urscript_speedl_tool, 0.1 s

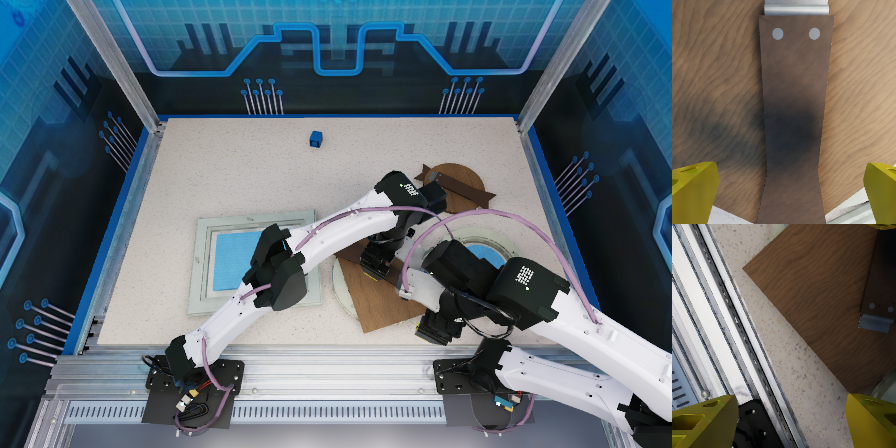R 172 689 199, -31 94 12, 38 0 92, 55. L 109 759 347, -1 100 -1, -56 -2 -83, 75. Camera 844, 0 87 50, 100 0 0

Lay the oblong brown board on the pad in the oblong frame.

speedl(in_tool([0.000, 0.000, 0.000, 0.00, 0.00, 0.00]), a=5) # right
rq_move(103) # right
speedl(in_tool([0.005, 0.003, 0.015, 0.02, 0.01, 0.00]), a=5) # left
rq_move(52) # left
